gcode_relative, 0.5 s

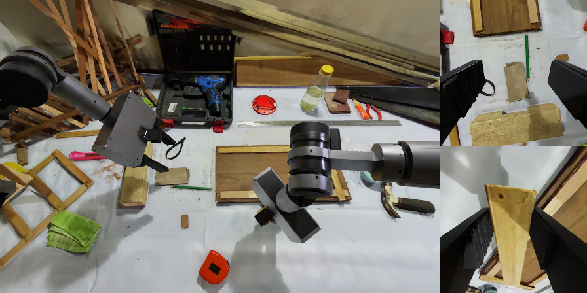R 351 -113 79, 10 -7 -99, 83 56 4, 38. L 478 170 156, -4 -45 -89, -100 9 0, 72. Camera 243 21 611, 50 1 -87, 1 -100 0

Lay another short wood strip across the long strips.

T1 G91 G1 X34.5 Y50.8 Z1.9 A-0.7 B-1.1 C24.4 S0.0
T2 G91 G1 X0.0 Y0.0 Z0.0 A0.0 B0.0 C0.0 S72.0
